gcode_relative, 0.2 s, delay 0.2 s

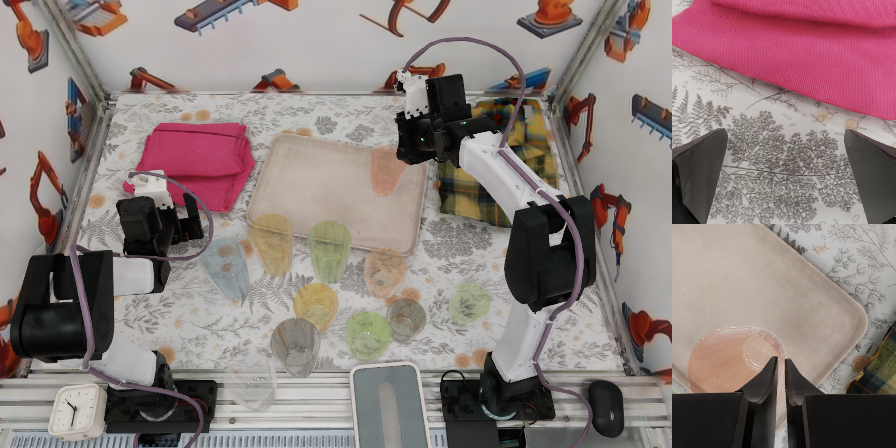R 462 -149 152, 59 39 -71, 46 -88 -11, 5. L 369 338 44, 88 12 -46, 13 -99 0, 95. Camera -166 -4 960, 49 -1 -87, 0 -100 1

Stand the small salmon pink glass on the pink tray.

T1 G91 G1 X17.7 Y6.3 Z-2.2 A0.0 B-0.1 C-0.3 S0.0
